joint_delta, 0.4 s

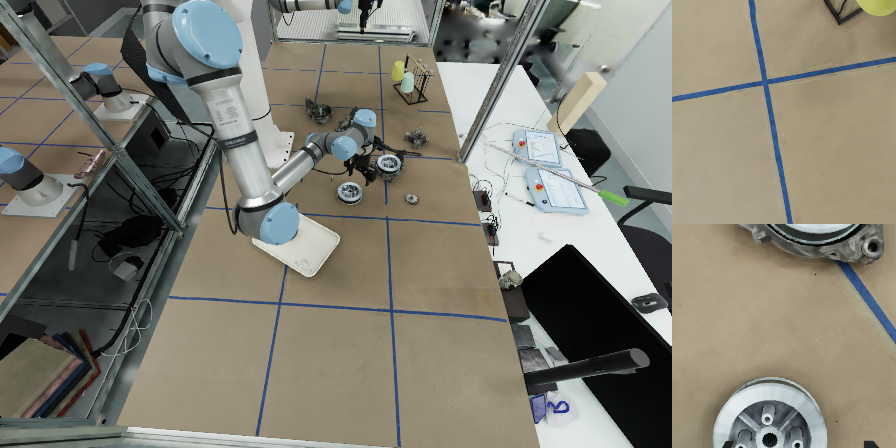R joints 41 -67 103 -90 116 5, 467 -273 95, 0 0 -100, 79 -61 0, 88. L joints -90 -87 -104 -82 -135 7, 476 779 256, 1 1 -100, -18 -98 -1, 87. Camera 406 -1131 1004, -2 57 -82, 100 5 1

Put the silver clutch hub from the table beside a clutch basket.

R488421576508493466500
